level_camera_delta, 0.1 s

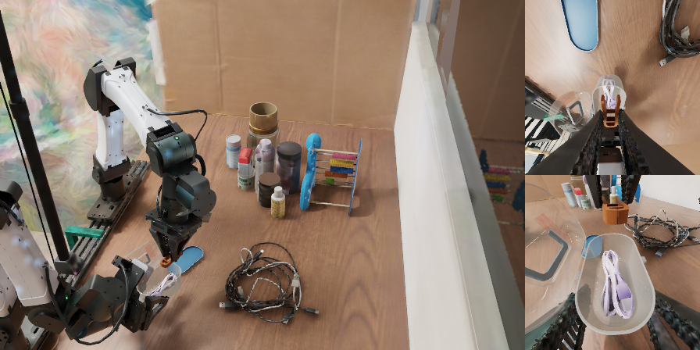R -234 854 734, 52 45 72, 81 1 -59, 56. L -192 778 784, -13 97 -20, 84 0 -53, 17. Camera 914, 0 59 81, 100 0 0

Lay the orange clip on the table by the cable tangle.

R500500500500500500490 L524500524501503499493
